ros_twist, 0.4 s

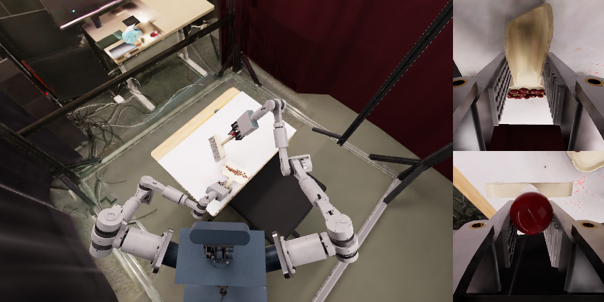R 569 -17 267, 2 51 -86, -92 -32 -21, 21. L 379 3 26, 55 -31 -77, 50 87 0, 25. Camera -102 -26 1373, 46 3 -89, 3 -100 -1

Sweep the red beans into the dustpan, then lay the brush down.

right_twist: {linear: {x: 0.184, y: -0.195, z: -0.083}, angular: {x: 0.60, y: 0.26, z: -0.77}}
right_gripper: {position: 0.000}
left_twist: {linear: {x: 0.000, y: 0.000, z: 0.000}, angular: {x: 0.00, y: 0.00, z: 0.00}}
left_gripper: {position: 0.000}
